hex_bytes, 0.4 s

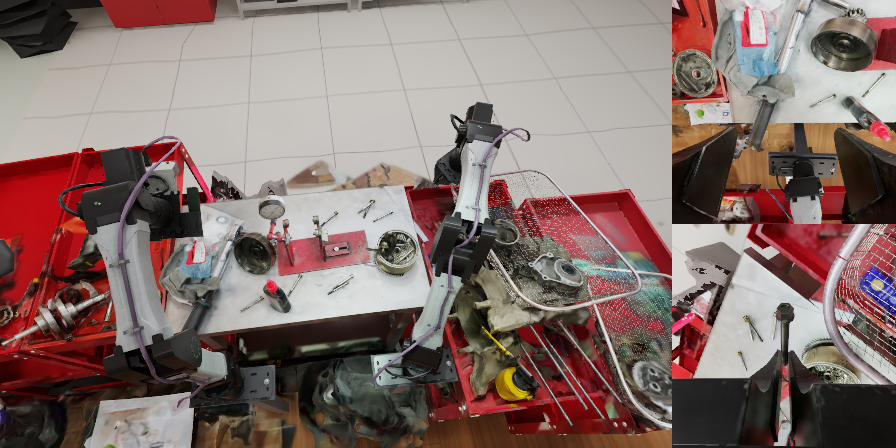R 265 779 603, 0 93 37, 58 31 -76, 5. L -362 666 380, -6 88 47, 100 2 10, 87. Camera 974, -2 86 51, 100 3 0

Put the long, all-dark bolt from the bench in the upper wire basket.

9F19AF6A48088D982CFFF800800800800800800000
